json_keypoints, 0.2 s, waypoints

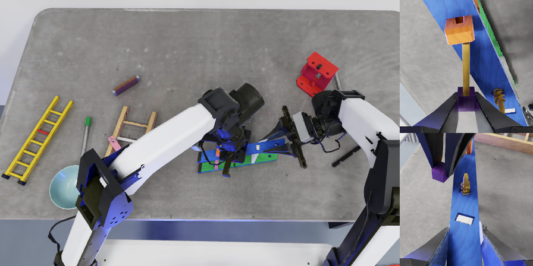R 311 -151 103, -16 85 -50, 98 19 0, 26. L 275 -83 125, -8 -31 -95, 96 -27 0, 13. Camera 13 15 839, 41 1 -91, 2 -100 0
{"right": {"points": [330.5, -252.9, 163.0, 288.5, -154.9, 103.4, 333.3, -146.2, 103.5]}, "left": {"points": [284.8, -45.8, 238.6, 290.9, -87.5, 125.0, 258.8, -78.6, 124.9]}}

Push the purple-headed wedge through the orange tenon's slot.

{"right": {"points": [330.6, -252.6, 162.9, 301.0, -152.3, 103.3, 321.0, -148.4, 103.3]}, "left": {"points": [284.5, -47.4, 235.3, 284.6, -85.0, 120.9, 265.3, -79.6, 120.9]}}
